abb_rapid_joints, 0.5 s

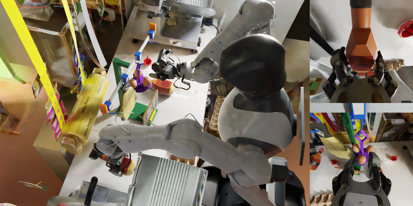R joints 84 -71 -58 -133 98 35 -36, 473 -139 279, 94 2 -33, 1 -100 -2, 39. L joints 137 87 -90 -63 -85 -9 -66, 507 264 76, -9 1 -100, -13 -99 0, 85. Camera 239 700 1335, 14 -53 -84, -97 -26 1
T_ROB_R: MoveAbsJ [84.4,-71.1,-57.6,-133.5,98.2,35.4,-36.1], vmax, fine, tool0;
T_ROB_R: g_MoveTo 38.8;
T_ROB_L: MoveAbsJ [136.6,87.2,-90.5,-63.1,-85.2,-9.1,-65.8], vmax, fine, tool0;
T_ROB_L: g_MoveTo 84.6;

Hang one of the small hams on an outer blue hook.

T_ROB_R: g_MoveTo 39.7;
T_ROB_L: MoveAbsJ [120.1,92.7,-91.7,-85.7,-84.3,-3.9,-44.8], vmax, fine, tool0;
T_ROB_L: g_MoveTo 55.1;
